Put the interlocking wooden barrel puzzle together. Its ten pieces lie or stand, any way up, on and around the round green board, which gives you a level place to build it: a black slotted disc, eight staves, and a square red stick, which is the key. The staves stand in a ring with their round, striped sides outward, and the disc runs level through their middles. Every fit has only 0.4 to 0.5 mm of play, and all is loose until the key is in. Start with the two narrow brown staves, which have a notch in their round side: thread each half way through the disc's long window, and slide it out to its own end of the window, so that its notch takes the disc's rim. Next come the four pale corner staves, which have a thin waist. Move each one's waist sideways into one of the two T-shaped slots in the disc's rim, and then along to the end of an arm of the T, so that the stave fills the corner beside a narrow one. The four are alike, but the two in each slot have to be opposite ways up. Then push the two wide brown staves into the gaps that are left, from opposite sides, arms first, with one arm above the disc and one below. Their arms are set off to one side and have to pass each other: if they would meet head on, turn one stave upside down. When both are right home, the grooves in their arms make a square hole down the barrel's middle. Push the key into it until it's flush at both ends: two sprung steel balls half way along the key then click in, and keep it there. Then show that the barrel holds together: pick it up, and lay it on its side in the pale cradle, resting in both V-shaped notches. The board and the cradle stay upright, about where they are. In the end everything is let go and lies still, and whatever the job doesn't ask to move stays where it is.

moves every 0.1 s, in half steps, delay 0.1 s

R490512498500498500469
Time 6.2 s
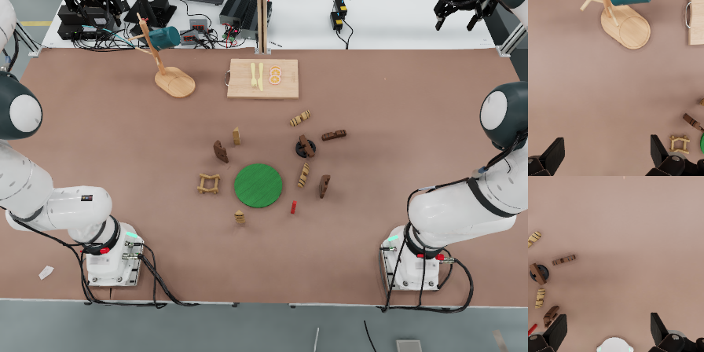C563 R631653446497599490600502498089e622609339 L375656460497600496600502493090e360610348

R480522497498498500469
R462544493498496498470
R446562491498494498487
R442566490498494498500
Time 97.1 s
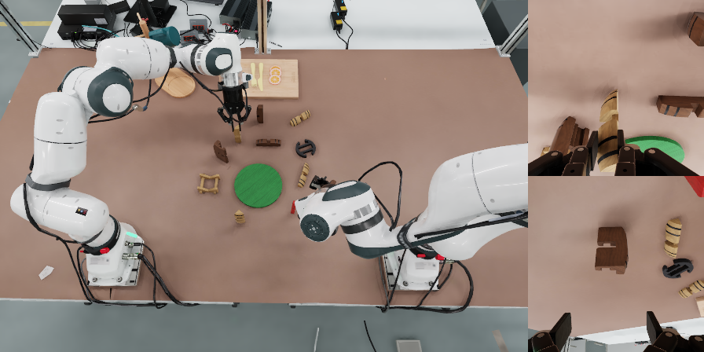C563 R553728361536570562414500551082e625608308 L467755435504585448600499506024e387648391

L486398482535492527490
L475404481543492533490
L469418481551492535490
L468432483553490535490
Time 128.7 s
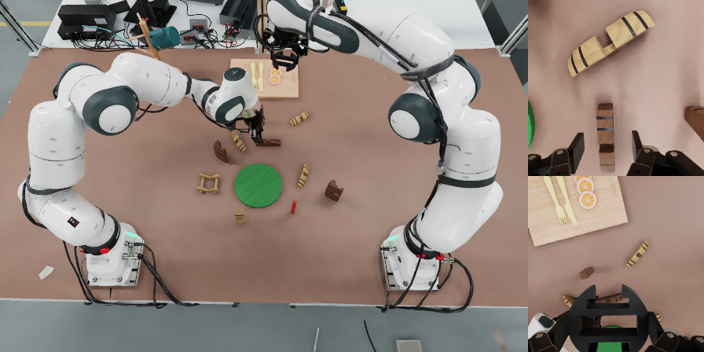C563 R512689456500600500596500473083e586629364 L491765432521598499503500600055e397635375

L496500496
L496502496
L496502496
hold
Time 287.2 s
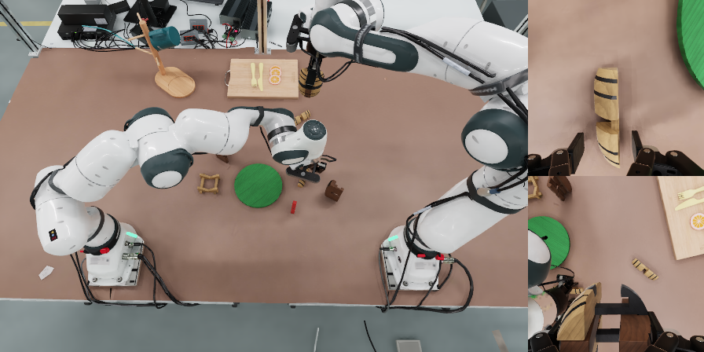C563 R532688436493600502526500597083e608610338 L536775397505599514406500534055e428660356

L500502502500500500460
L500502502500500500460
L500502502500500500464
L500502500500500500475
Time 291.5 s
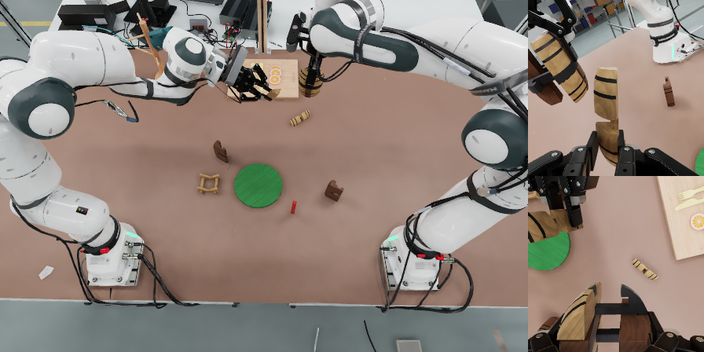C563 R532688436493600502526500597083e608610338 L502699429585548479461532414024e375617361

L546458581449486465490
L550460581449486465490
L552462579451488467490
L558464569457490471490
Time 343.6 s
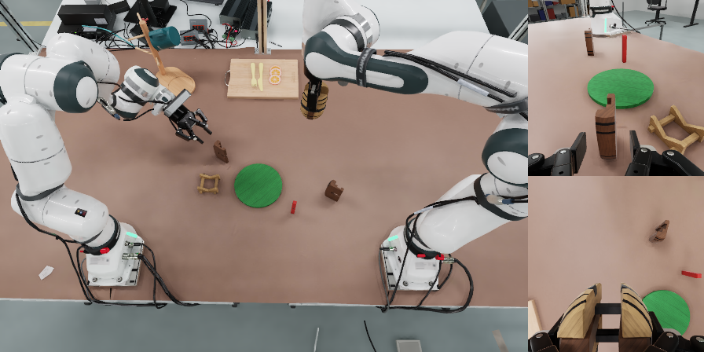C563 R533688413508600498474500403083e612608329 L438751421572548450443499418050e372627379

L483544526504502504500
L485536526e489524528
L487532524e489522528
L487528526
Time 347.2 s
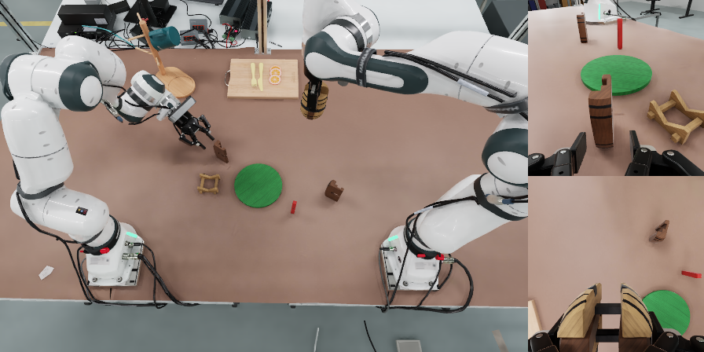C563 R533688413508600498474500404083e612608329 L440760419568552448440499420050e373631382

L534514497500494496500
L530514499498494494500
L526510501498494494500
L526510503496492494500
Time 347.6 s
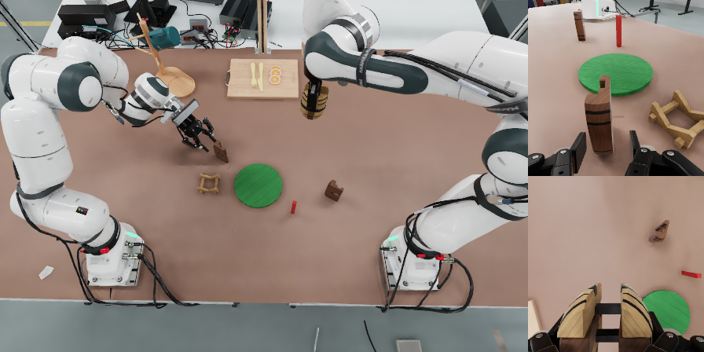C563 R533688413508600498474500404083e612608329 L442761418568553448440499420050e373631382

L526512503496492494500
L524512505496492494500
L522510507498492494500
L522508509498492494500
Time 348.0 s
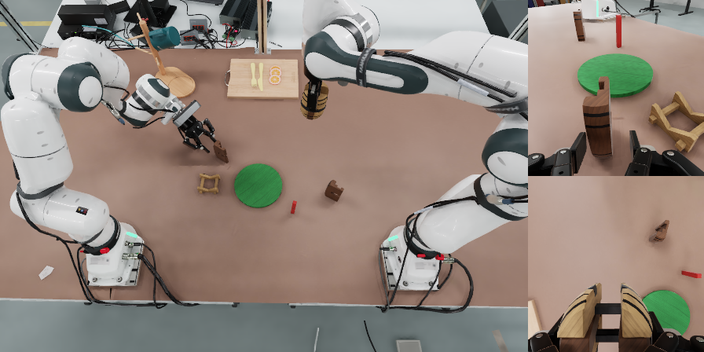C563 R533688413508600498474500404083e612608329 L443762417568552448440499420050e373631382

L520508509498494494500
L520506507498494494500
L516508508498496494500
L510506508
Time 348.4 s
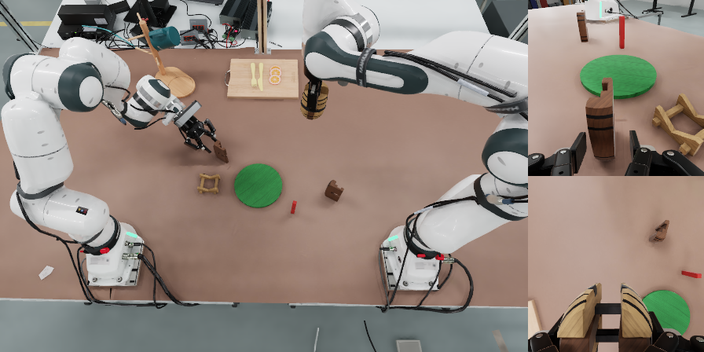C563 R533688413508600498474500404083e612608329 L445762417569551450442499419050e373631383

L506504508
L504500508
L502498506
L502496504
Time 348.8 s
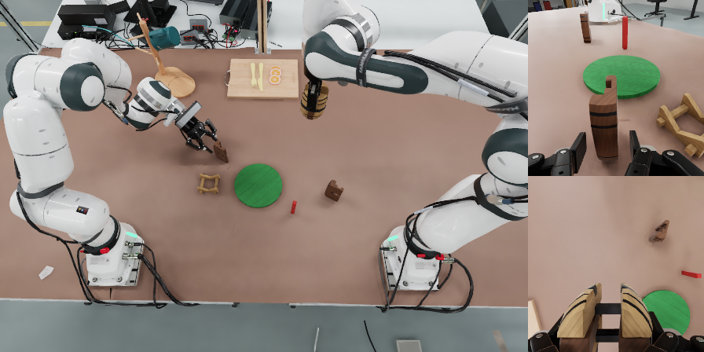C563 R533688413508600498474500404083e612608329 L446763418571550450442500418050e373632384

L502496500
L500496498
L500498496
L498498496
L498498496
L498498496
L498498496
L498498496
L498498496
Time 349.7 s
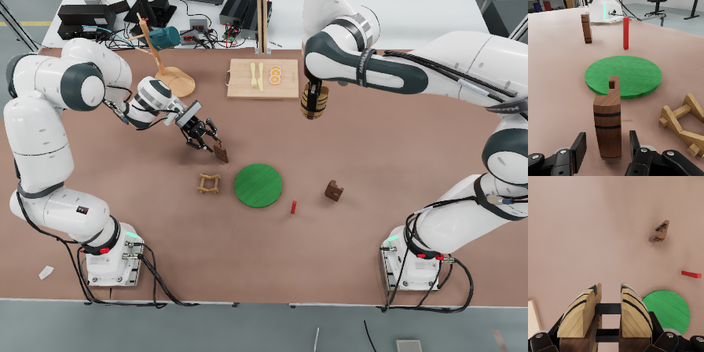C563 R533688413508600498474500404083e612608329 L446763418571550450442500418050e373632384

hold
hold
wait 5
L498500498500500502460
L498500498500500502460
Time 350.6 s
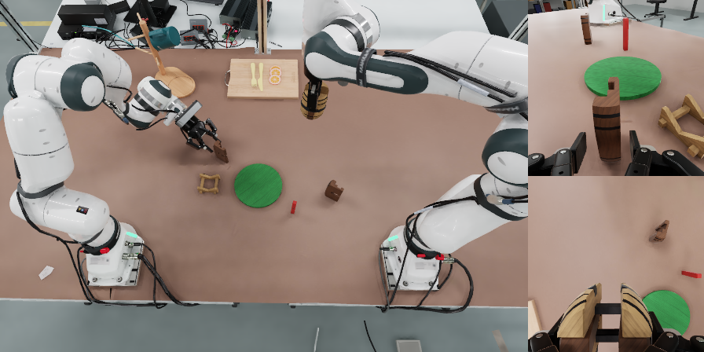C563 R533688413508600498474500404083e612608329 L446763418571550450442500418049e373632384

L498500498500500502460
L498500498500500502468
L500500498500500502474
L500500498500500502474
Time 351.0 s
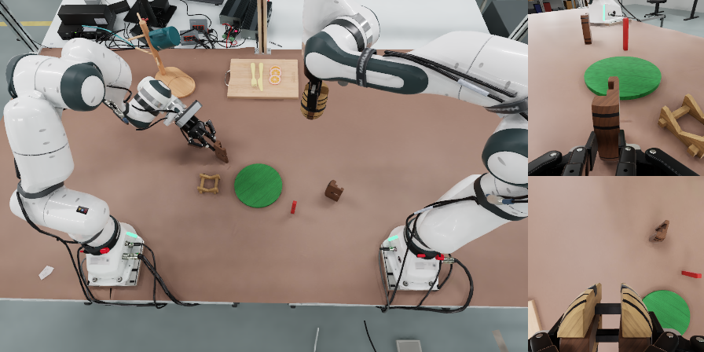C563 R533688413508600498474500404083e612608329 L446763418571550450442500418026e373632384

L500500498500500502474
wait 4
L500494498
L500486498
L504464500
L508444502502498500490
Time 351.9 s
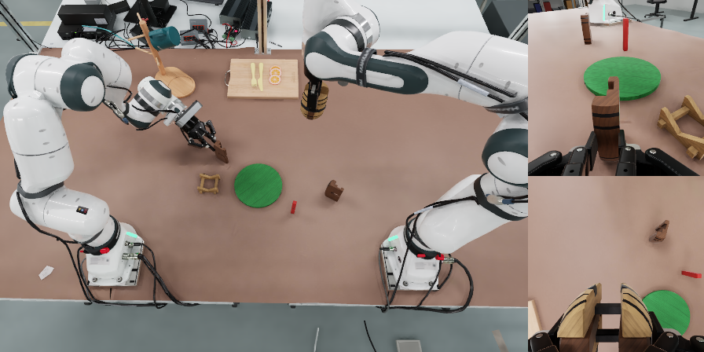C563 R533688413508600498474500404083e612608329 L446762418571550450442499418026e373632383

L528418503502494500490
L546396503502492500490
L568380500500488500490
L584372502500484498490
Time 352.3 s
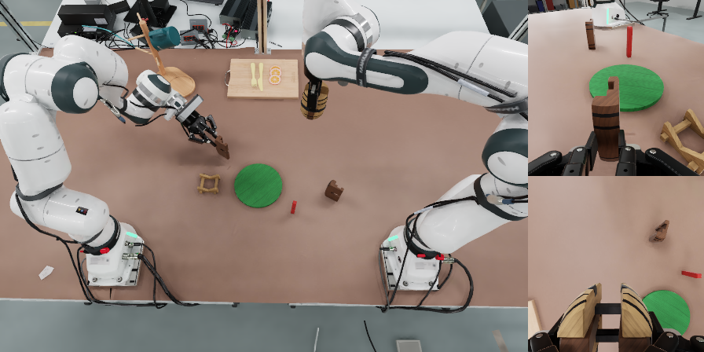C563 R533688413508600498474500404083e612608329 L449753419571551451444499417026e373627378

L592370504502482498490
L592376506502480498490
L590380510504480498490
L590382512504480498490
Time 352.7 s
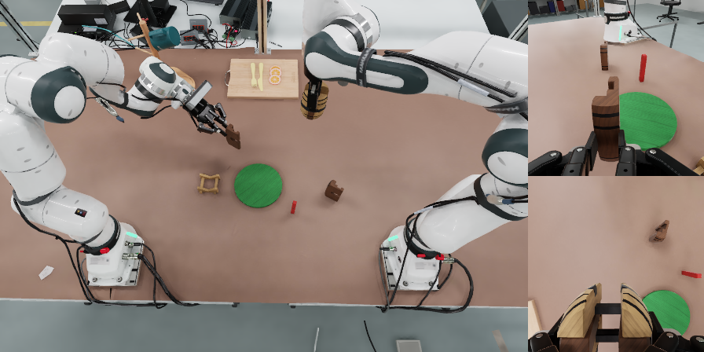C563 R533688413508600498474500404083e612608329 L462734418573552456449498414026e373620367

L590382514502478498490
L590382516502478498490
L593380520502478498490
L597378521502480498490
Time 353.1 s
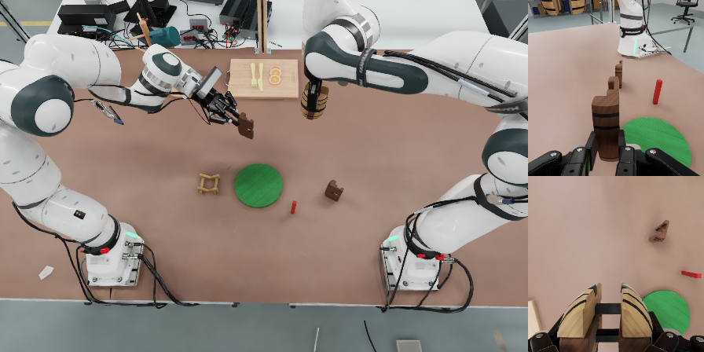C563 R533688413508600498474500404083e612608329 L476716418576553463458498409026e373614357

L599376525502480496490
L601374525502480496490
L601376525502480494490
L601378525502480494490
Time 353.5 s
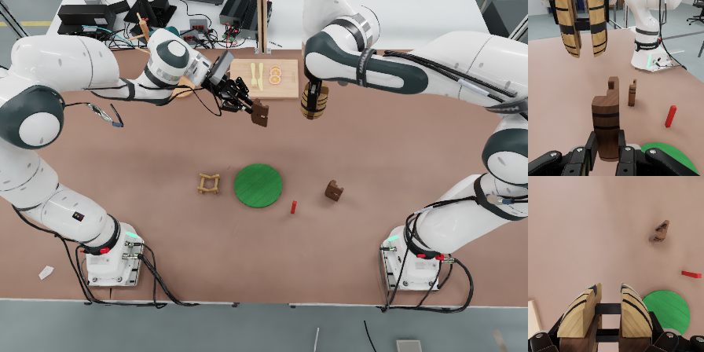C563 R533688413508600498474500404083e612608329 L489699419578554470465499406026e372612351

L595396522500482494490
L589414520500484494490
L570444516500490494490
L554468517500494496490
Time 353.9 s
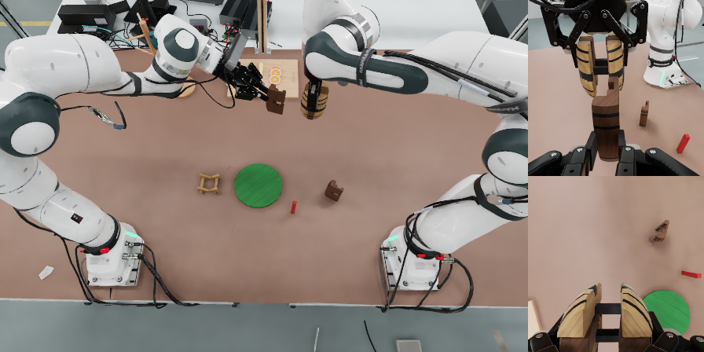C563 R533688413508600498474500404083e612608329 L499687418581554475471499404026e373612348

L542484517
L539494521
L537496521
L539498521
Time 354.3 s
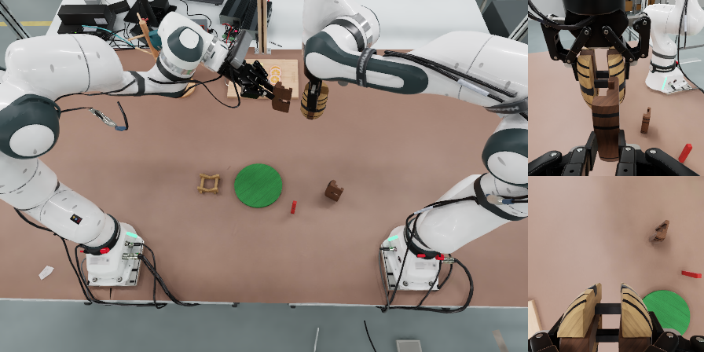C563 R533688413508600498474500404083e612608329 L503684417581553476472499404026e374612348

L541498521
L537496523
L533496523
L527496525
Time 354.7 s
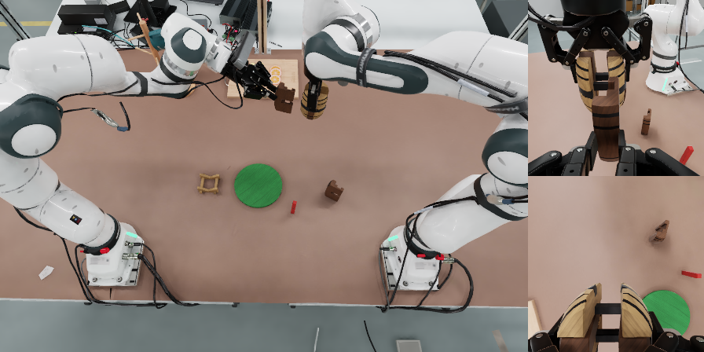C563 R533688413508600498474500404083e612608329 L505684417581553476472499404026e375612348

L525496525
L523496525
L523496525
L521496521
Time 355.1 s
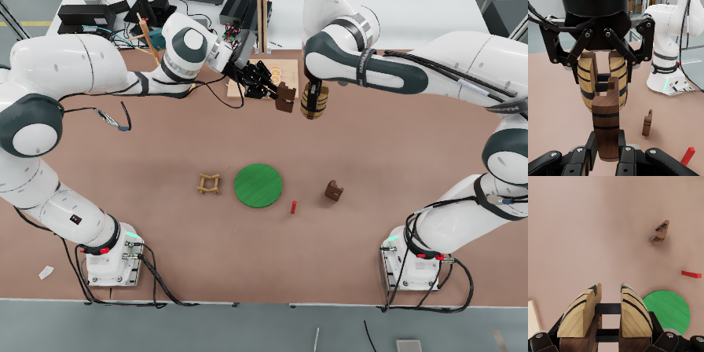C563 R533688413508600498474500404083e612608329 L506684418581553476473499404026e375612349

L516498516
L508500508
hold
hold
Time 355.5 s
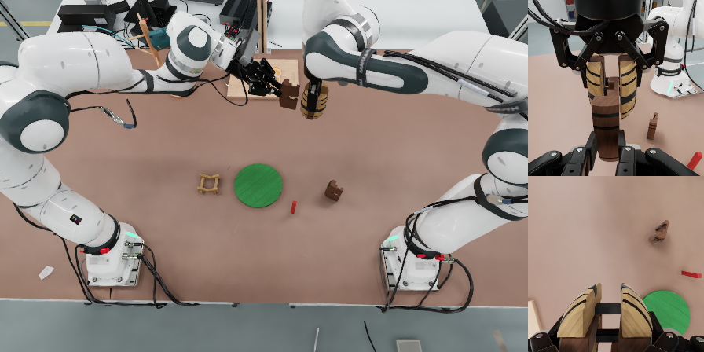C563 R533688413508600498474500404083e612608329 L509684420582552477473499404026e377613351

L494496498
L494496498
L494498498
L494498496
L494498496
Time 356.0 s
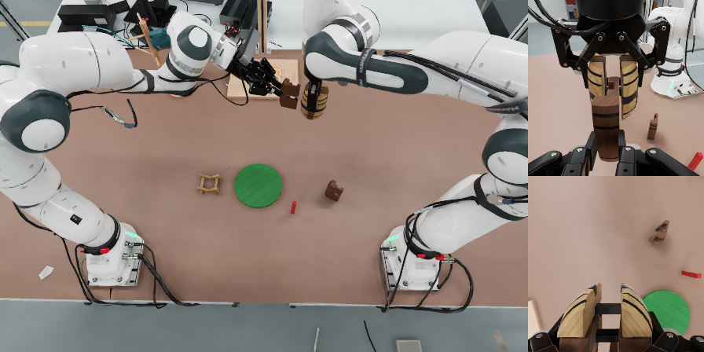C563 R533688413508600498474500404083e612608329 L509684420582552477473499404026e377614352

L494498496
L494498496
L494498496
L496500494
L496502494
L496504494
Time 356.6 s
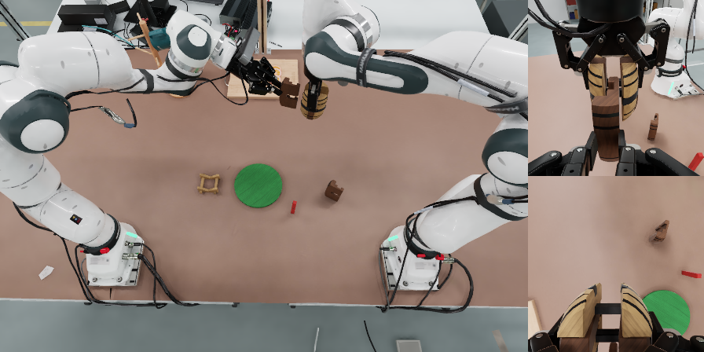C563 R533688413508600498474500404083e612608329 L509683420582552477473500404026e377613351

L496504496
L496502498
hold
hold
